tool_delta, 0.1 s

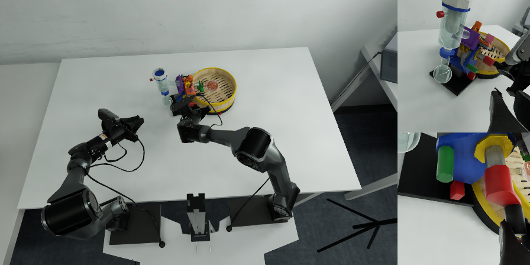R -20 825 535, 15 61 78, 84 -50 23, 15. L -230 719 427, 64 27 72, 77 -22 -59, 15. Camera 924, -1 89 46, 100 1 0

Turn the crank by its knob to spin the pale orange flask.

R501465502503502499496 L500500500500500500501
